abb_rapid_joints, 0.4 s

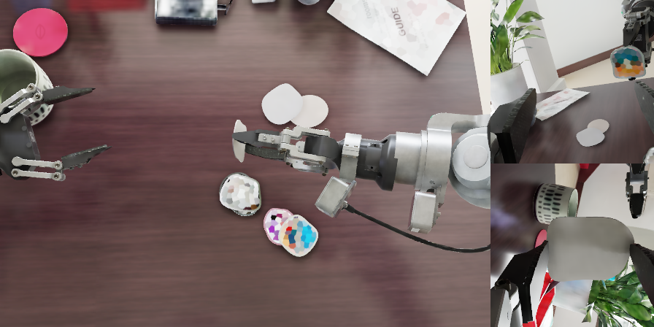R joints -112 -17 45 118 -39 27 31, 352 -77 196, 21 95 -25, -3 26 96, 57. L joints 74 -47 -33 -108 -43 -8 65, 373 105 225, 27 -96 5, -95 -28 -17, 67. Camera 156 -20 872, 24 -8 -97, -2 -100 8
T_ROB_R: MoveAbsJ [-111.8,-17.1,44.7,117.6,-38.6,26.7,31.1], vmax, fine, tool0;
T_ROB_R: g_MoveTo 57.4;
T_ROB_L: MoveAbsJ [73.6,-46.5,-33.0,-108.2,-42.8,-8.4,65.1], vmax, fine, tool0;
T_ROB_L: g_MoveTo 67.4;

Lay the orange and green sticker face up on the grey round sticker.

T_ROB_R: MoveAbsJ [-125.6,-24.8,52.5,111.3,-42.6,21.1,46.8], vmax, fine, tool0;
T_ROB_R: g_MoveTo 47.5;
T_ROB_L: MoveAbsJ [61.9,-49.9,-22.8,-102.0,-41.7,-10.4,71.8], vmax, fine, tool0;
T_ROB_L: g_MoveTo 66.4;
